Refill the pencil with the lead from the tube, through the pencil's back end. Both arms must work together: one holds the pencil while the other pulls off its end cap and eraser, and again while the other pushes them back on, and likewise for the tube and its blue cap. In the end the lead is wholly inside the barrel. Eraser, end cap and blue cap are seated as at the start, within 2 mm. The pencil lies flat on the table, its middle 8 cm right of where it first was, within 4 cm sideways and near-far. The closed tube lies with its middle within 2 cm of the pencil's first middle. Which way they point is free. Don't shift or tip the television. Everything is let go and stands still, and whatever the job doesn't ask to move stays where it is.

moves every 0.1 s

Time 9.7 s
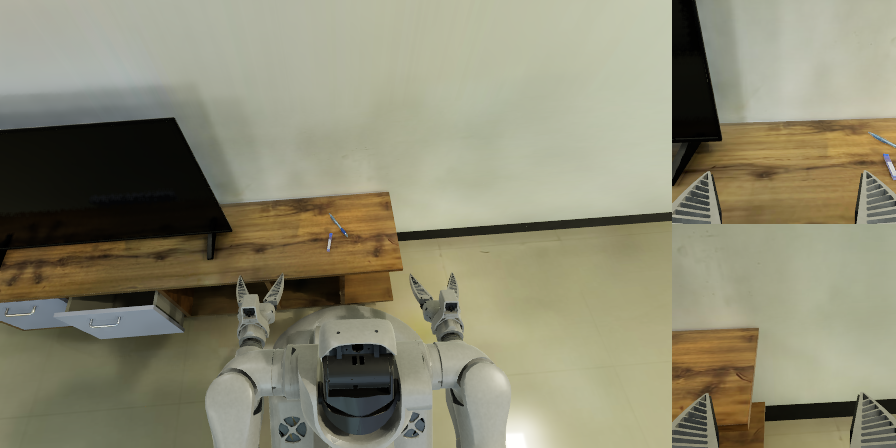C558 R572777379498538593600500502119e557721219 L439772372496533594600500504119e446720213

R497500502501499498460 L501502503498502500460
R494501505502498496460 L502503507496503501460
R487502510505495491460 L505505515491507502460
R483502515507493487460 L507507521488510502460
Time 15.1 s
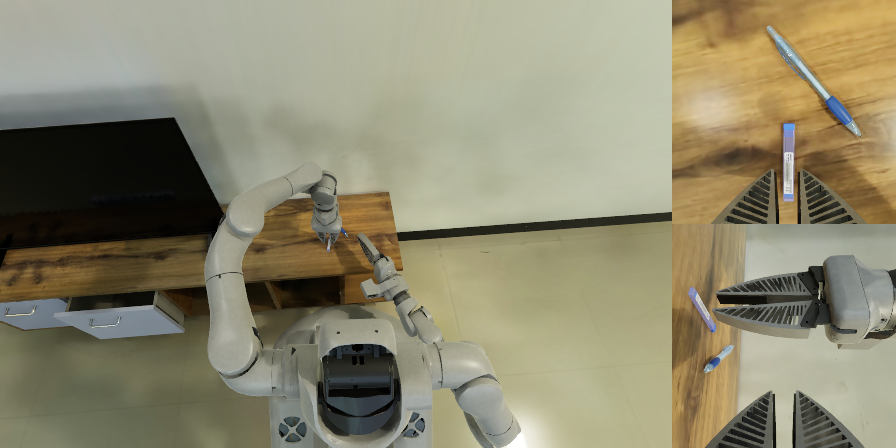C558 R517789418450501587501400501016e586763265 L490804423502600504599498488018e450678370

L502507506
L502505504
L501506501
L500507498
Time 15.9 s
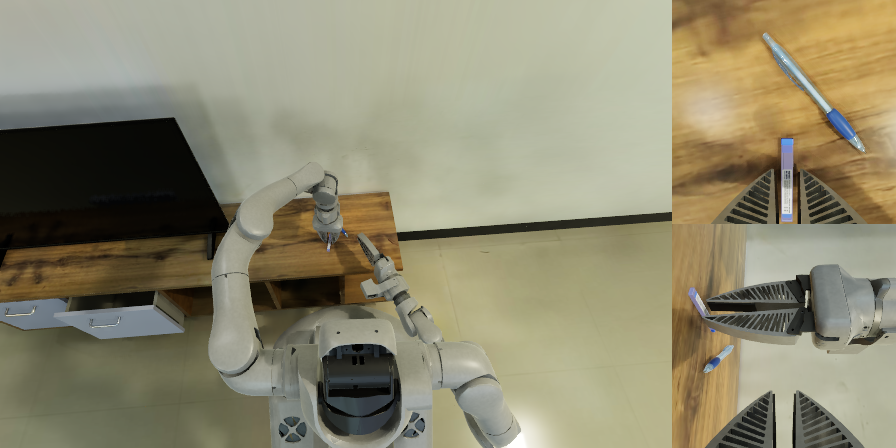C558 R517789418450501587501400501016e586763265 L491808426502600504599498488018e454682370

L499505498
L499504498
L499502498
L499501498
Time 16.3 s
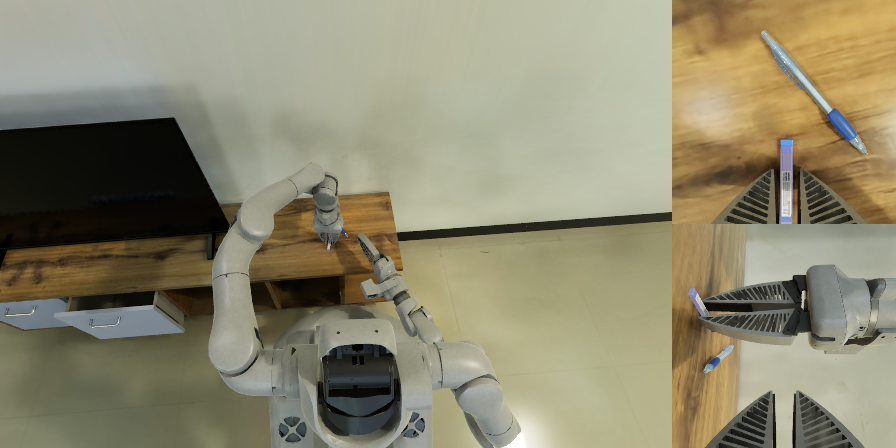C558 R517789418450501587501400501016e586763265 L491808426502600504599498488018e455682370

L499501498
L499501498
L499501499
hold
hold
hold
L500500500
L500501500
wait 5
L500500500
L500500500500500500495
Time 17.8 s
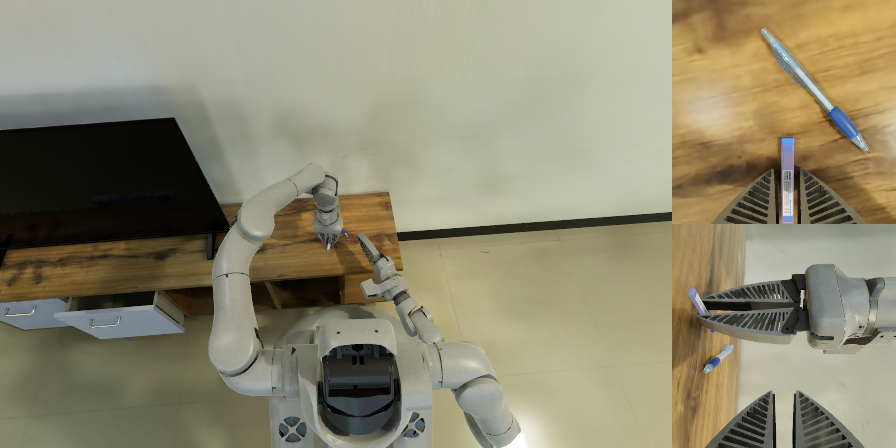C558 R517789418450501587501400501016e586763265 L491809425502600503599499487017e455683370

L500500500500500500495
L500500500500500500495
hold
hold
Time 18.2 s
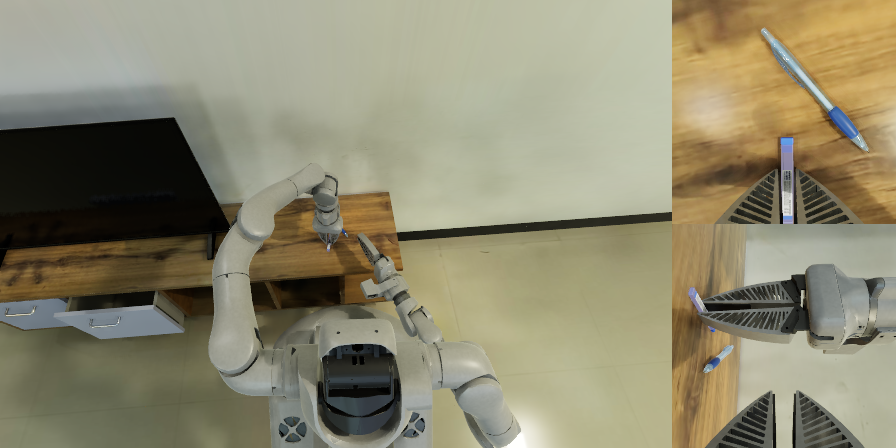C558 R517789418450501587501400501016e586763265 L491809425502600503599499487011e455683370

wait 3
L500500500500500500495
L500500500500500500495
L500500500500500500495
L500500500500500500495
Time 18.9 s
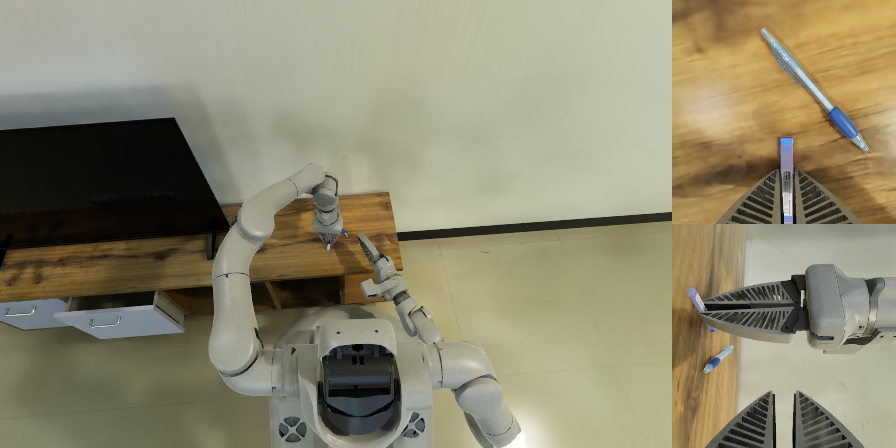C558 R517789418450501587501400501016e586763265 L491809425502600503599499487009e455682370

L500500500500500500495
L501493499500501500506
L501486498
L503480495500508500500
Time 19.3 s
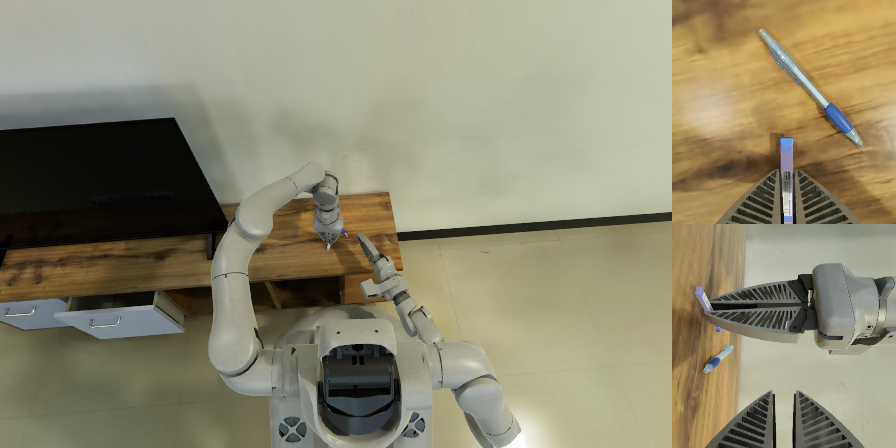C558 R517789418450501587501400501016e586763265 L491806424502600503599499484009e454680370

L505478492500514500500
L508480489499518500500
L509482488500520500500
L509484487500520500500
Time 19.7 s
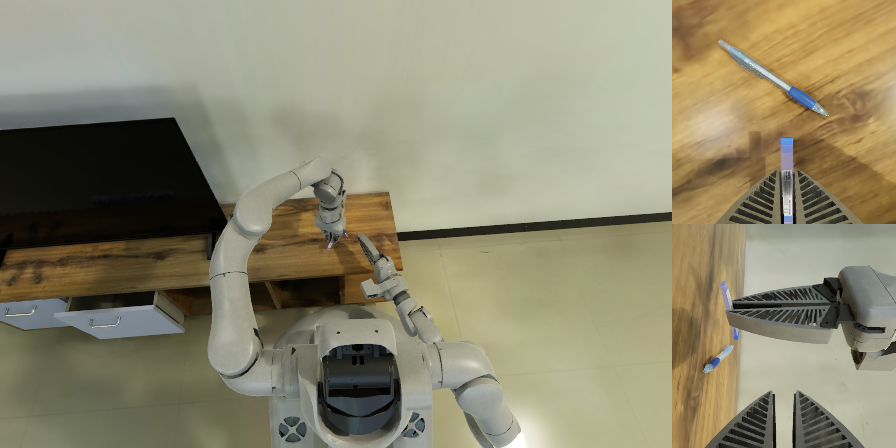C558 R517789418450501587501400501016e586763265 L494798421502600503591499459009e454675369

L509484486499520500500
L508484485499520500500
L509485484499520500500
L508485485500520500500
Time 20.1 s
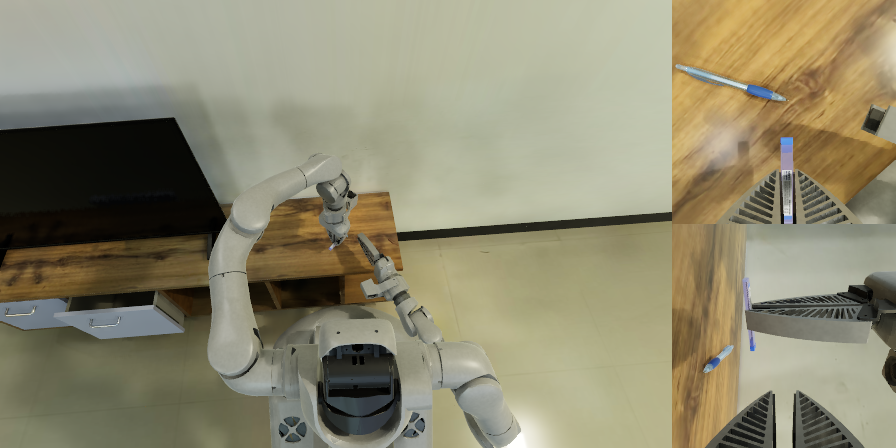C558 R517789418450501587501400501016e586763265 L498792416503600502576499435009e454671369

L507485485499520500500e499482496
L507485484499520500500e501480495
L510482487500520500500
L510487491500514500500
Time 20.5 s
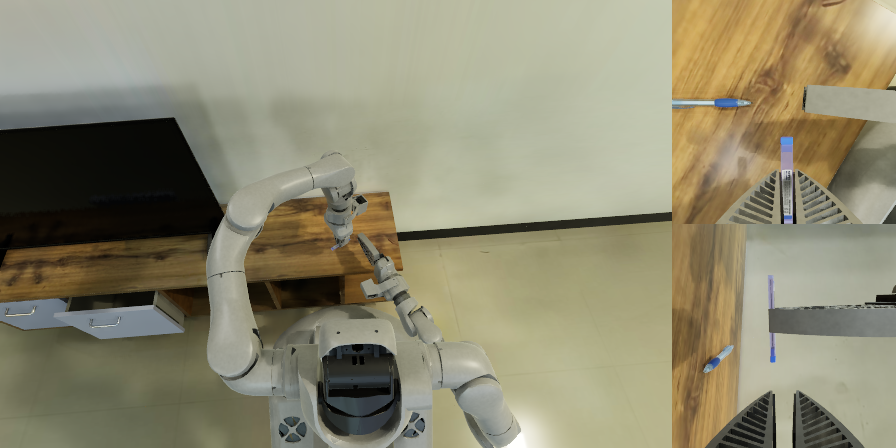C558 R517789418450501587501400501016e586763265 L501786412503600501555499416009e453665367

L507494494499508500500
L507496498500505500500e512485494
L506497497500504500500e515482493
L510492503502504499500
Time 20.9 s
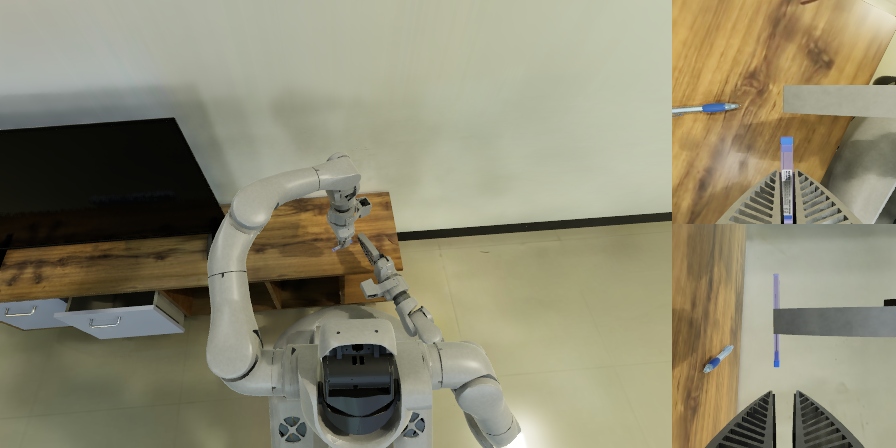C558 R517789418450501587501400501016e586763265 L503785410503600500549498413009e457662366

L508496504
L507499503
L507500504e517490493
L505500502e518487492
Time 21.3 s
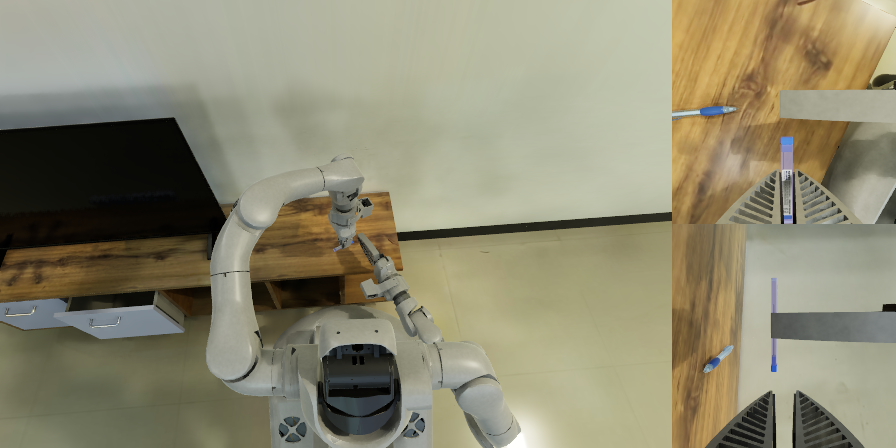C558 R517789418450501587501400501016e586763265 L504786410502600499548498412009e461660365

L509494505
L505496503
L503499501
L502499501
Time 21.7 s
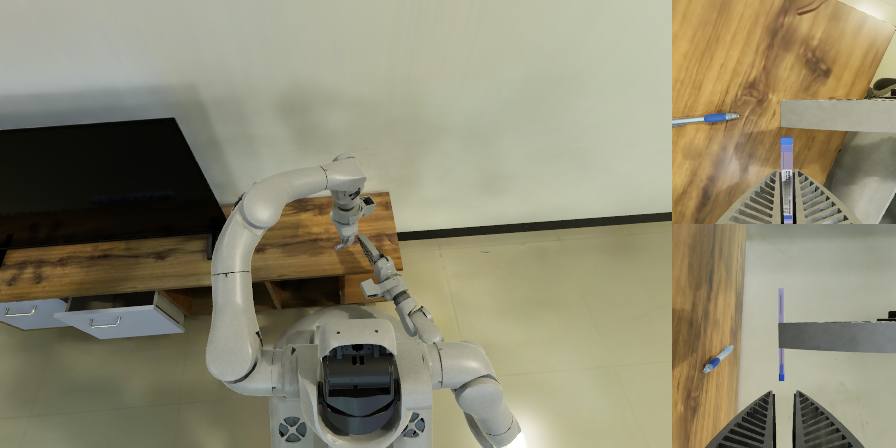C558 R517789418450501587501400501016e586763265 L505784411503600500547499412009e463658363

L502500501
hold
hold
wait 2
L503500501
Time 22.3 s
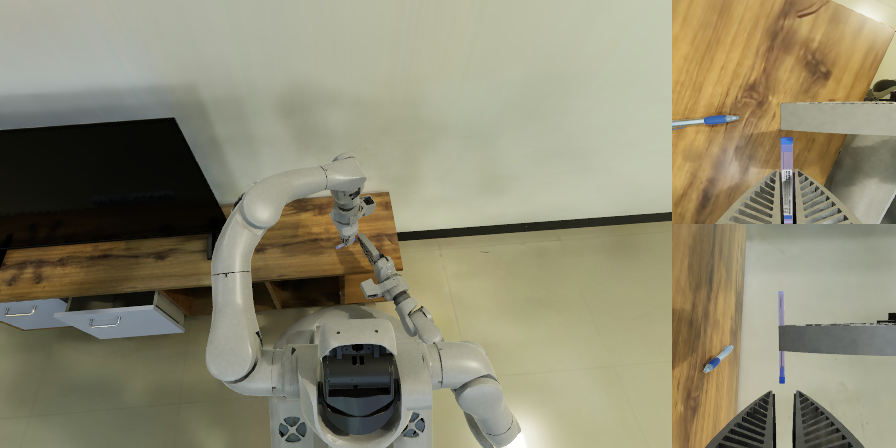C558 R517789418450501587501400501016e586763265 L506784412503600501548499412009e463658363

L505499503
L505500502
L504500502e517495493
L503500502e519493492
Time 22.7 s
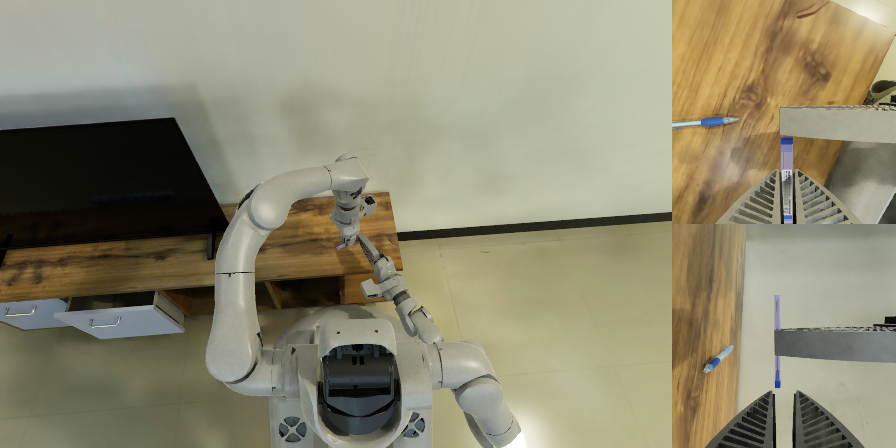C558 R517789418450501587501400501016e586763265 L507785412503600500548498412009e467658363

L509495506
L506498503
R500500500500500499495 L502500501
R500500500500500499495 Le505498497
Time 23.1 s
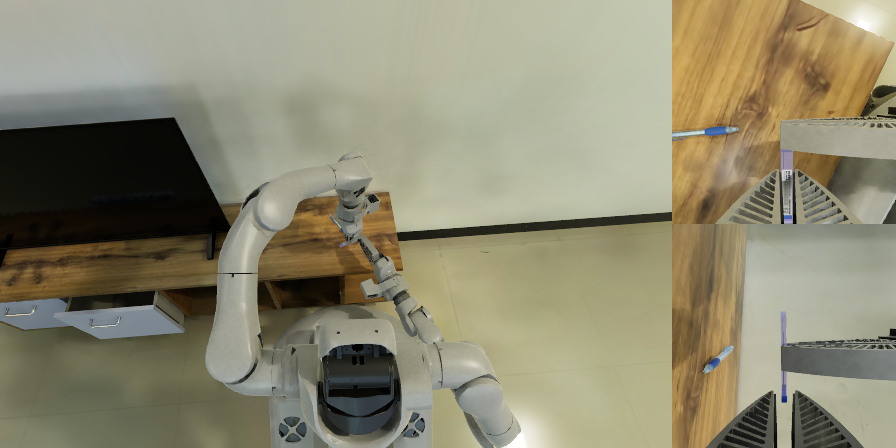C558 R517789418450501587500400501012e586763265 L509784413503600500548499412009e470657361

R501500501500500500494 Le505498497
L502498501
hold
hold
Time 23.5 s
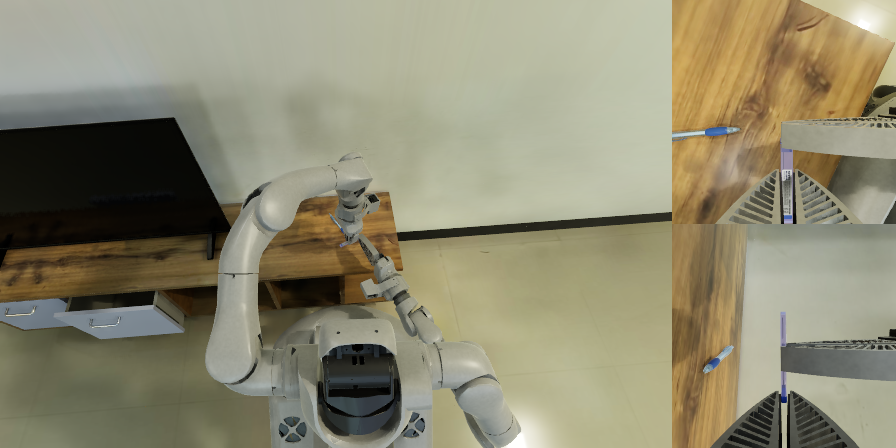C558 R517789418450501586500400501005e586763265 L509784413503600501548499412009e471656361

hold
hold
R500500500500500500495
R500500500500500500495
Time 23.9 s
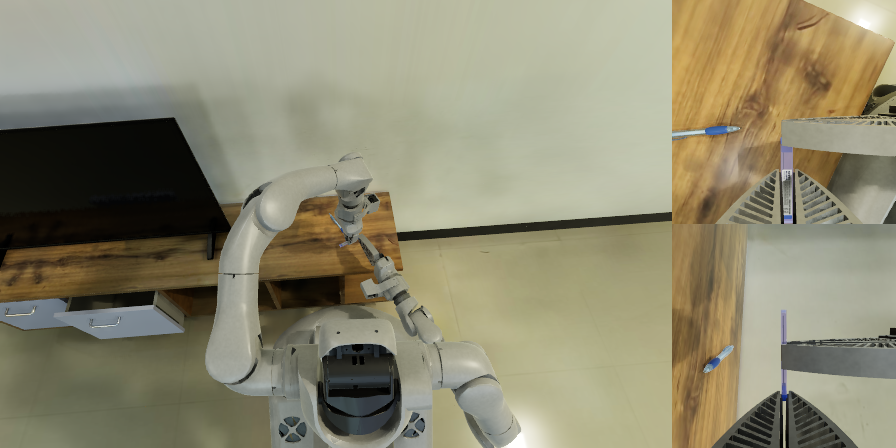C558 R517789418450501587500400501003e586763265 L509784413503600501548499412009e471656361

hold
hold
hold
R500500500500500500506
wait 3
L494500497
L488500494
L482502494499501500500
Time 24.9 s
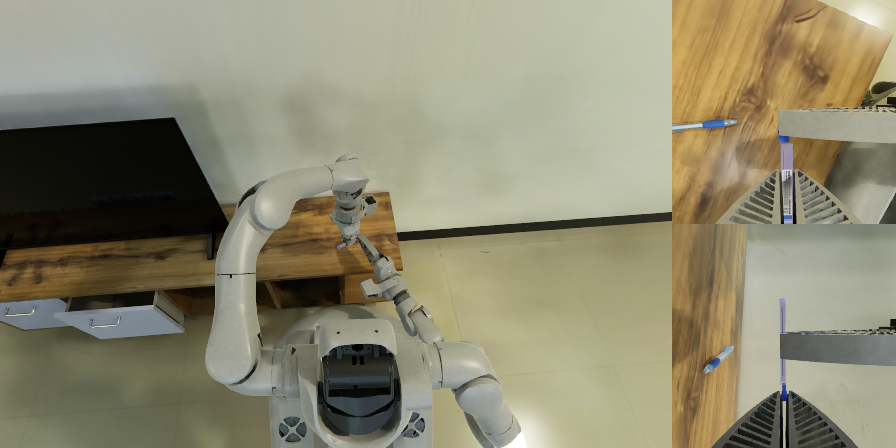C558 R517789418450501586500400501003e586763265 L506784411503600500547498412009e468654361

L479503497500502500500
R500501500499500499500 L473507500500505500500e481492500
R501502500497500498500 L467511504501508500500e478494501
R502501500496500498500 L468511503500509500500
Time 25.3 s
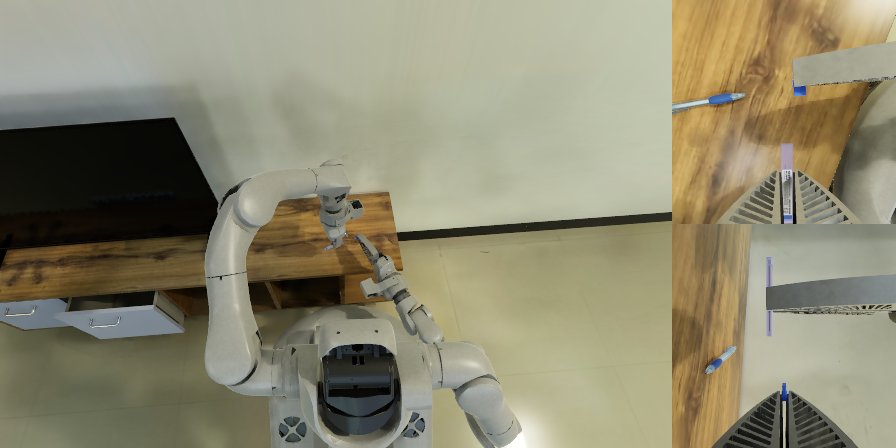C558 R517790418449504586499400503003e587763265 L494788411503600500539499408009e460652361

R503504499493500497500 L468512502500509500500
R503506498491500495500 L469513503500509499500
R503505498490501494500 L469514503500509499500
R503503499493501497500 L480508502500506499500
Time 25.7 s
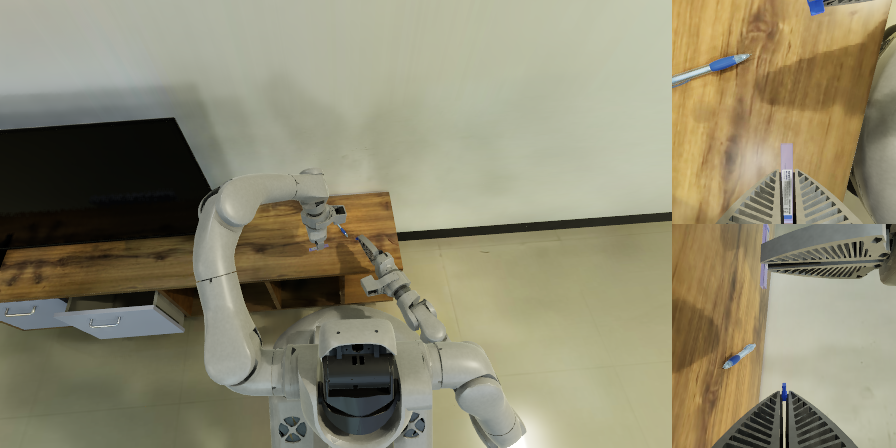C558 R518791418450517585492401515003e589762265 L482793413503600500528499404009e451653362

R503503499493500497500 L481508502499506500500e481505503
R503507498490500495500 L472512505500508500500e478508503
R503503500489500494500 L468517502499509499500
R503499502494501496500 L481510501499506499500
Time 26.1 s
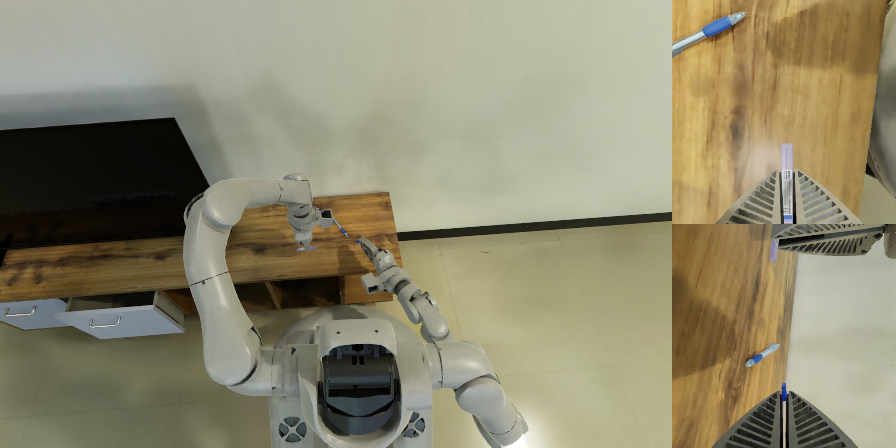C558 R519794417452532582485405528003e590763267 L471798414503600499517498401009e444655363

R503498502494501496500 L482509502500506500500
R503504500489500495500 L472513503500509500500
R502500501489500495500 L471514502500509500500
R504500503488501493500 L482513502500506499500
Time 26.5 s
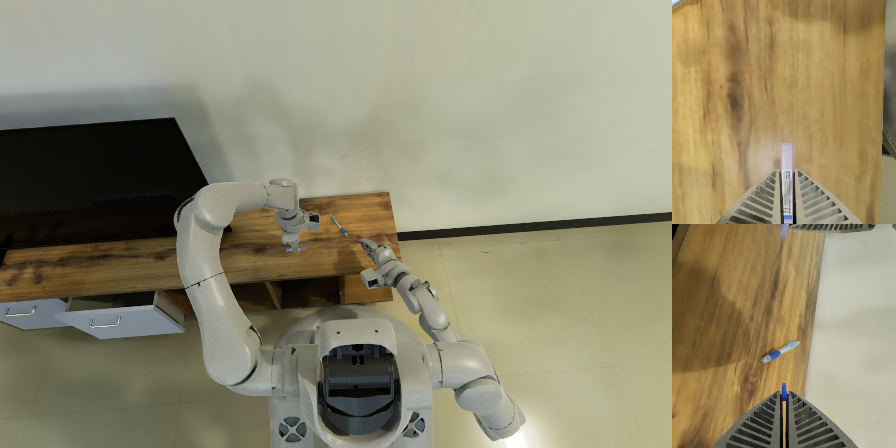C558 R520797416456548576477412542003e590765273 L461803415503600499506499400009e439657363

R503502502485500492500 L489513501500504499500e488511502
R501501503484500492500 L493512501e491511503
R502499504485500492500 L498511499
R501498505485500493500 L500508501
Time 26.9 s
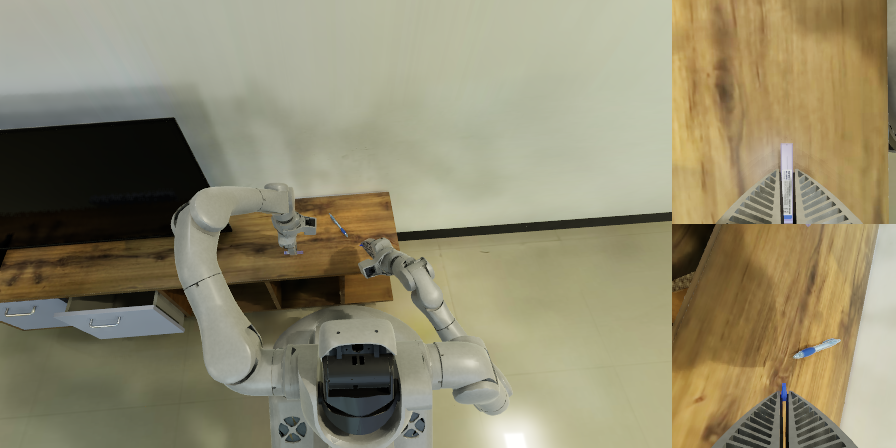C558 R522800415463571561466429562003e589766292 L459807415504600498503498400009e437660363

R502501505484500492500 L500505503
R502501505484501492500e567456595 L500502503501500504500
R518498512485502489500e572432604 L500499503501500507500
R530495519486504487500e551421601 L499498502500500510500
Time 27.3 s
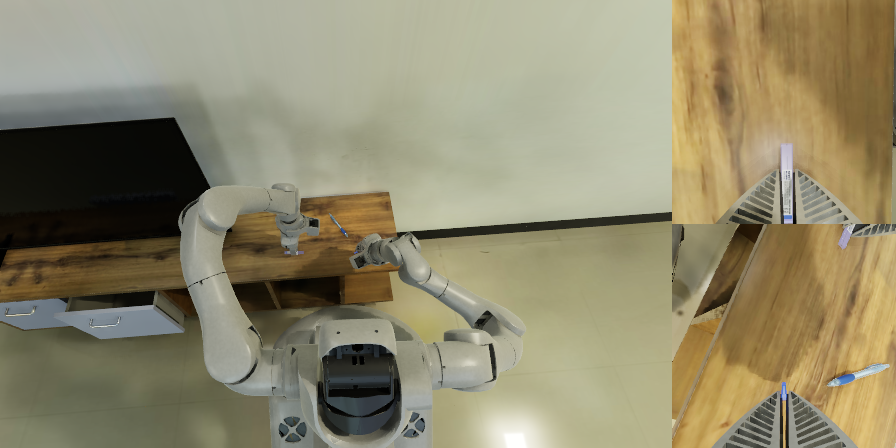C558 R518805410469587539458451576003e602754323 L459807415497600498503498400009e442661365

R528493521485504486500e526420592 L499497502500500512500
R524490522485504487500e506424582 L500497500500500513500
R519488522485503488500e492429572 L500497499500500514500
R514486523486502489500e481437562 L500497500500500514500
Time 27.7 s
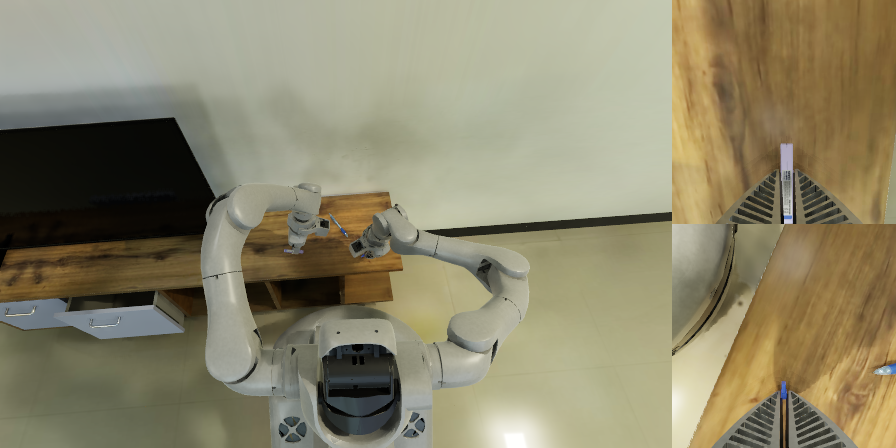C558 R525808410486598514453481586003e604730351 L460806416480598497504498400009e455663366

R507485523488501490500 L501497500500500513500
R501493514491500493500 L501498500501500509500e523511500
R498497508495499496500 L501499500501500506500e513508500
R499503502495499497500 L498499500500500505500
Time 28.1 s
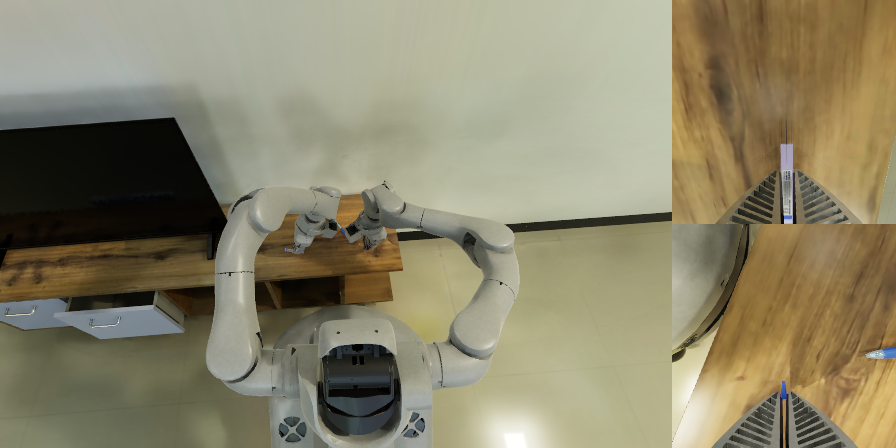C558 R526807414495600502453496588003e596717363 L461805415469595497504498400009e465666366

R500504499495500497500 L499499500500500504500
R500504500497500498500e493486508
R500504500e498487506 L498500500
R501501503 L498501500
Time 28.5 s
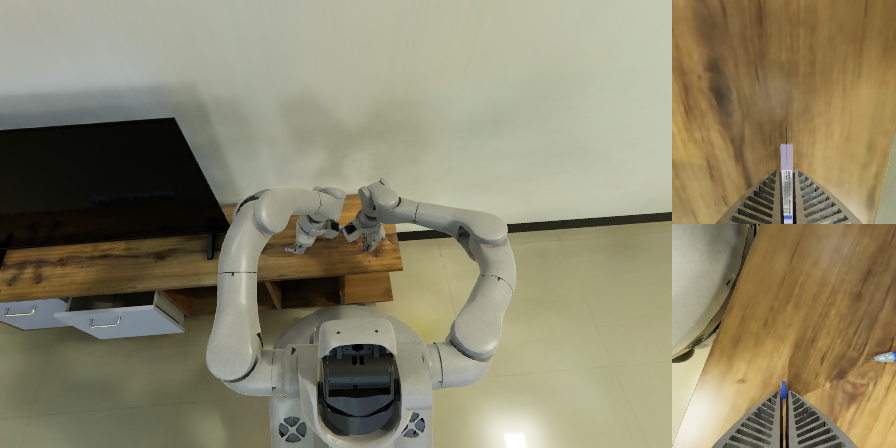C558 R526809414497600499453500588003e593713366 L461805415467594497504498400009e467667366

L498501500
R501502498 L498500500
R501502498 L498500500
R501501498
R501501497
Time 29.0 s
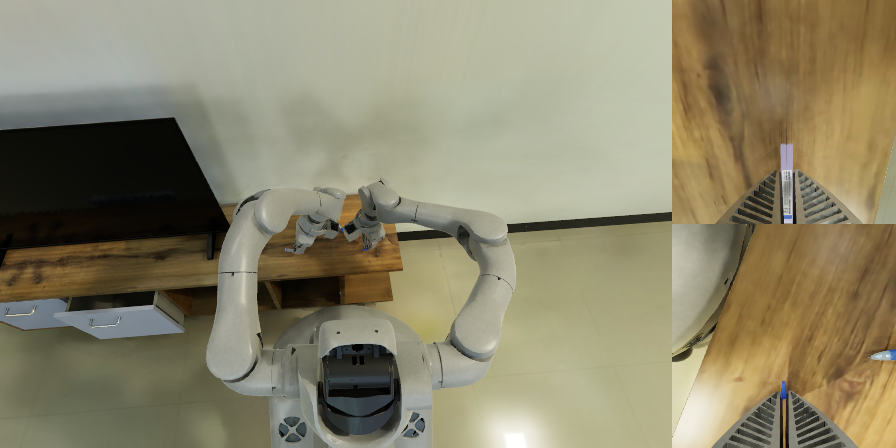C558 R526809415497600499453500588003e593713366 L461805415466594497504499400009e467667366

R501502497
R500501498
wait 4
R500502500 L499502501500500492500
R500503500 L499505501500500484500
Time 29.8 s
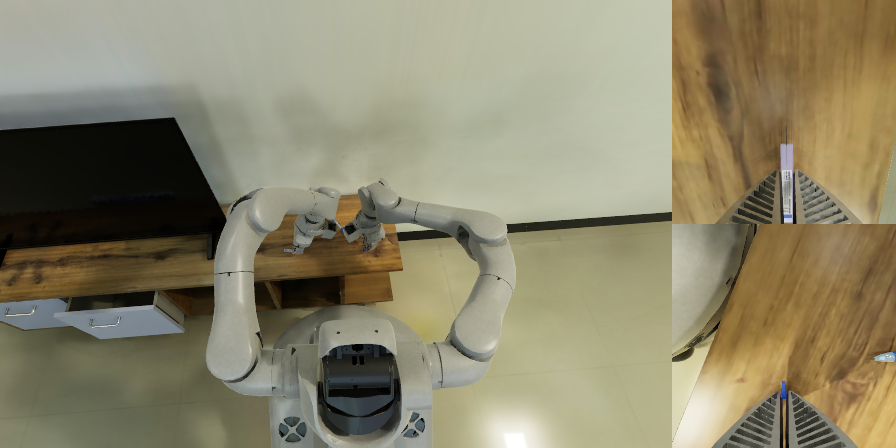C558 R526809414498600498453500588003e593712366 L460806415472596498503499400009e461666366

R500504500 L500505500500499481500
R500505500e499486504 L501504500500499482500
R500505499e499483505 L500503501500500482500
R499495509 L501502502500500482500
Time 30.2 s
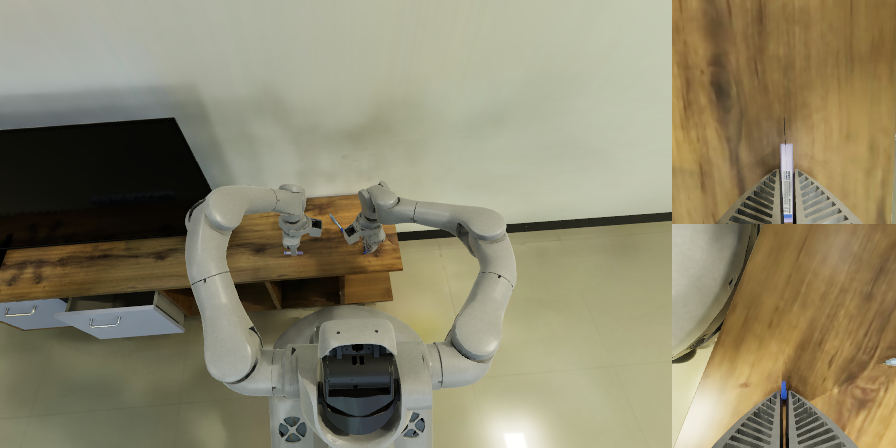C558 R526811413498600498453501588003e593709367 L458808415497600498503498400009e442662365

R499500505 L501500501500499489500
R499503502 L502499501501499496500e486501498
R500503501500500500514e498490503 L503499501501500499514
R500502500500500500507e499490503 L500500500500500500508
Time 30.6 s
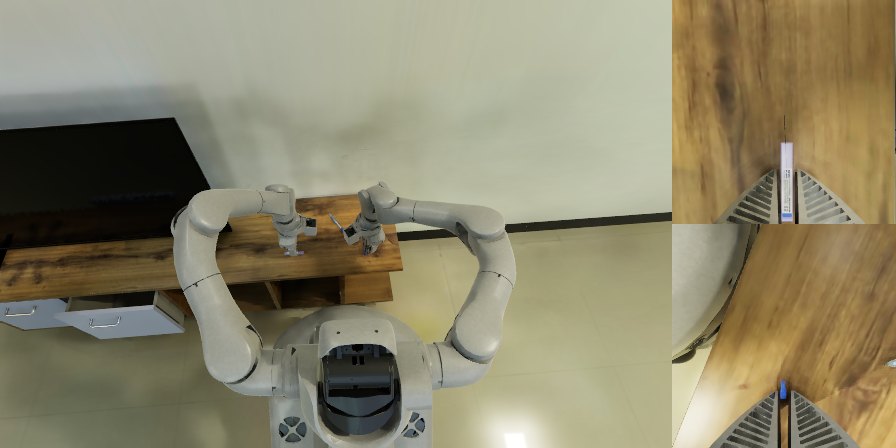C558 R526812413498600497453502588009e592708367 L459808415503600499504499400016e435662364

R500500500500500500500 L500500500
R500500500
hold
hold
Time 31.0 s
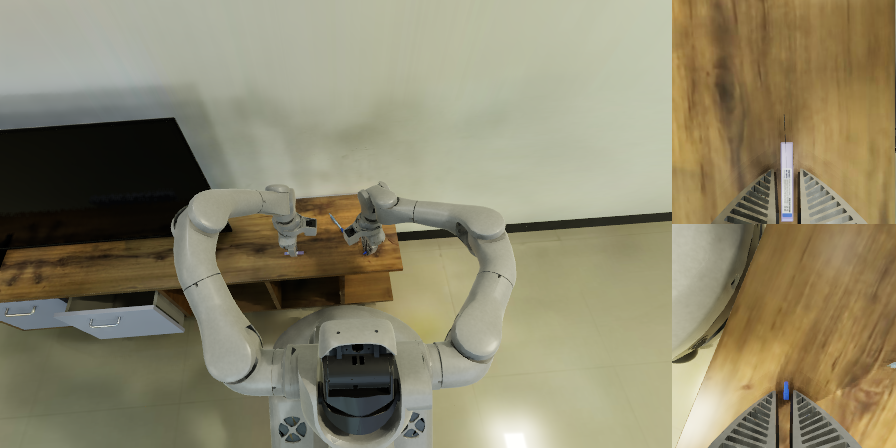C558 R526812412498600497452502588010e592709367 L459808415503600499504499400018e435662364

R500499502
R500499502
hold
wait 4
R500495500 L500493500
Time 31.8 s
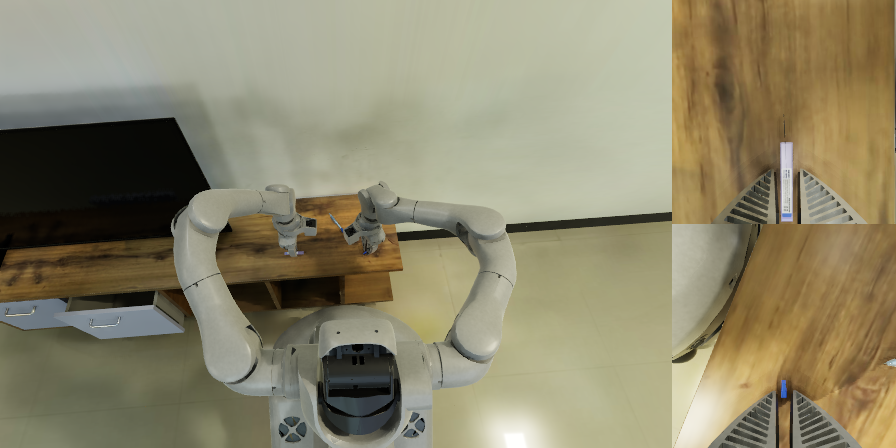C558 R526811413498600497453502588010e592708367 L459808415503600498504498400018e435662364

R500489500 L500485500
R497483504500503500500 L499481501
R495479508501507501500e496477507 L499481501
R491485512501513502516e491480508 L499488500
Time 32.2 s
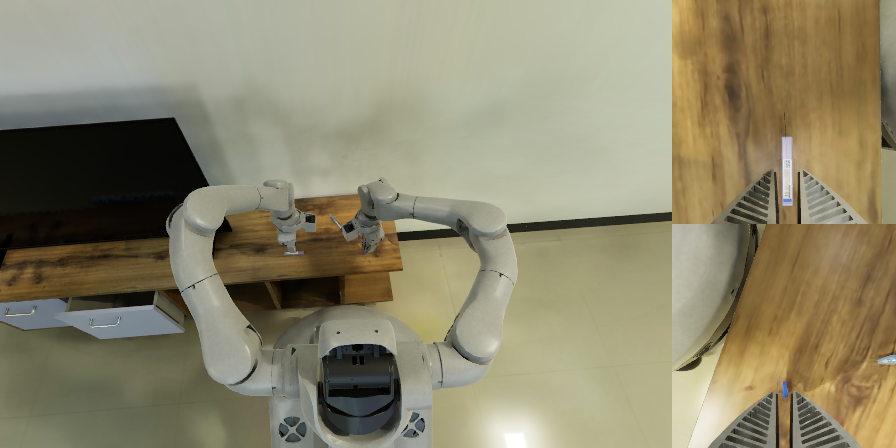C558 R525806413496600496460502591014e591705368 L459802415503600499503499400018e434658362

R491489520503518501516 L499496500
R489496518502520502509
R488500513501520502500
R488502512500520502500
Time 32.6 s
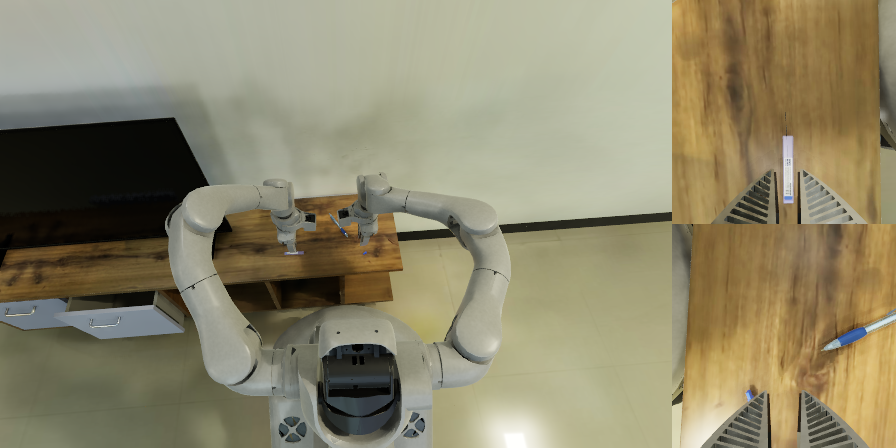C558 R519804421493600501487498599025e585705370 L459801415503600499503499400018e434657362

R487502512500520502500
R488503511500520502500e480507504
R488503510500519502500e479507503
R488500514501519502500
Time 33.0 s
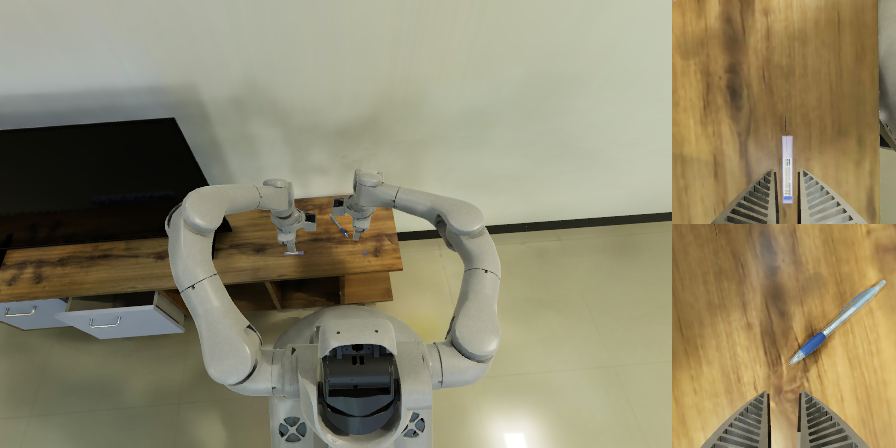C558 R513803427490599505515497599025e577709371 L459801415503600499503499400018e434657362

R488502511500520502500
R488504509499520502500
R487505509500520502500
R487505509500520502500
